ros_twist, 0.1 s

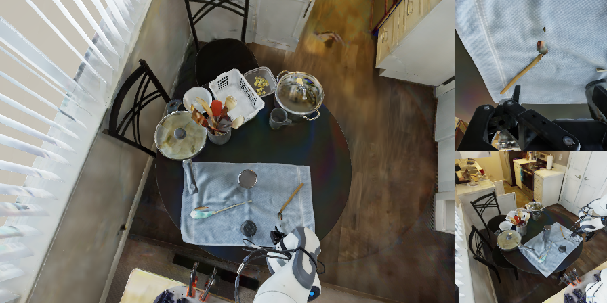R 496 -230 151, 48 12 -87, -25 97 -1, 89. Camera 474 24 1228, 25 9 -96, 30 -95 -1

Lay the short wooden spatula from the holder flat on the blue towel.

finished: true
